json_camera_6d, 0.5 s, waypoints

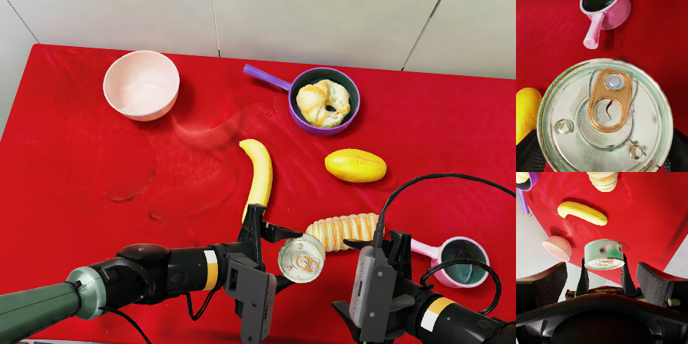R 124 142 619, -54 -17 83, -16 98 10, 83. L 48 128 680, 82 1 57, -12 98 15, 66. Camera 863, 0 -36 -93
{"right": {"position": [0.124, 0.142, 0.619], "rotation": [0.829, 0.074, 0.555, -0.156, 0.983, 0.101], "gripper": 0.083}, "left": {"position": [0.048, 0.128, 0.680], "rotation": [0.558, 0.194, -0.807, -0.123, 0.981, 0.151], "gripper": 0.066}}

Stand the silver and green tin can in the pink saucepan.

{"right": {"position": [0.107, 0.139, 0.641], "rotation": [0.829, 0.024, 0.558, -0.120, 0.984, 0.135], "gripper": 0.084}, "left": {"position": [0.048, 0.127, 0.679], "rotation": [0.560, 0.189, -0.807, -0.118, 0.982, 0.148], "gripper": 0.060}}
